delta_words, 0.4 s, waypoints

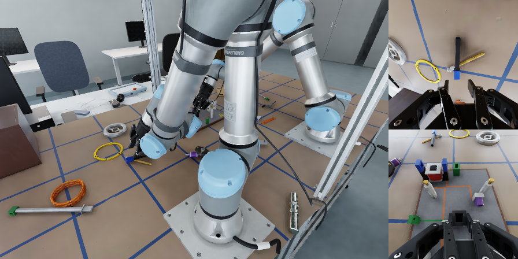R 3 531 1027, -44 82 -37, -64 0 77, 31. L -259 502 622, -54 84 6, 52 38 -77, 47. Camera 579, -1 54 84, 100 1 0

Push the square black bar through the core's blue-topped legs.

R close 31 L left 33 down 49 away 3 cw 1 tipright 1 close 12
